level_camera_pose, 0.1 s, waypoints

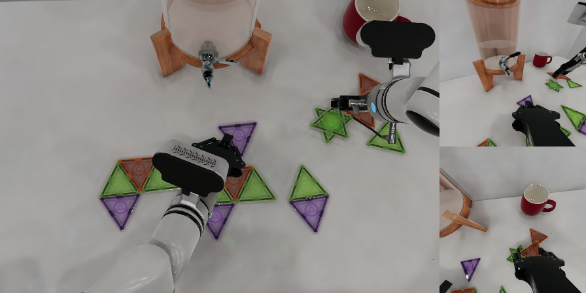R 234 876 308, -4 95 30, 100 5 -3, 59. L 12 875 245, 29 62 73, 93 0 -37, 0. Camera 928, 0 97 26, 100 0 0
R559719327496595530600505497059 L503719311529562573593500463000

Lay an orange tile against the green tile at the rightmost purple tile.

R553719316499596529598507483053
